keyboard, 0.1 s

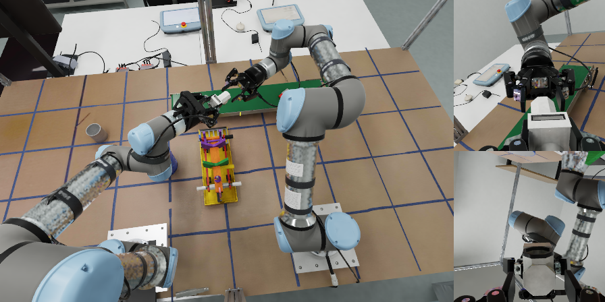R -7 680 547, -71 -10 -70, 66 25 -71, 52. L -54 654 494, 63 36 69, 65 24 -72, 39. Camera 1019, -2 91 42, 100 2 0

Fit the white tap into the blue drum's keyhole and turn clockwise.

R> a1 s1 x1 L> x38
